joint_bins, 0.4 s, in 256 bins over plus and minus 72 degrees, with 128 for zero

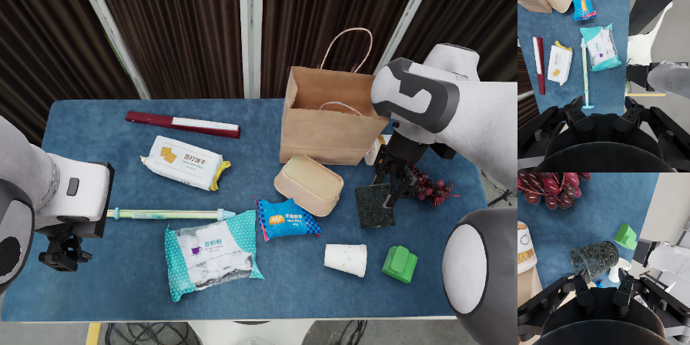R joints -3 26 -7 -111 9 102 26, 460 -303 115, -54 21 -82, -84 -13 52, 59. L joints 0 -41 0 -154 1 112 45, 328 252 316, 0 2 -100, -100 1 0, 85. Camera 190 -12 869, 39 -1 -92, 0 -100 1

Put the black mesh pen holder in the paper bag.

132 119 128 116 118 134 134 178 128 128 128 128 128 128 128 255
